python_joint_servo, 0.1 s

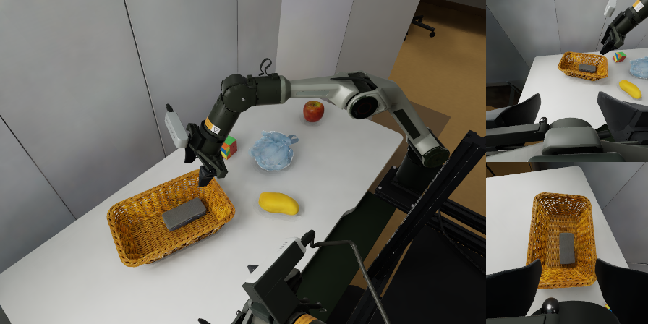R joints 46 136 -132 6 61 -29, 389 138 199, 23 43 -87, 95 -31 10, 74. L joints -1 1 -29 0 64 1, 111 306 270, 84 4 -54, 1 -100 -6, 100. Camera -9 418 738, 45 -52 -73, -75 -66 1
right.servo_j([0.808, 2.378, -2.297, 0.105, 1.071, -0.502])
right.gripper.move(0.074)
left.servo_j([-0.016, 0.018, -0.500, 0.008, 1.111, 0.025])
left.gripper.move(0.100)

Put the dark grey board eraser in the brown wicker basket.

right.servo_j([0.812, 2.388, -2.304, 0.095, 1.080, -0.495])
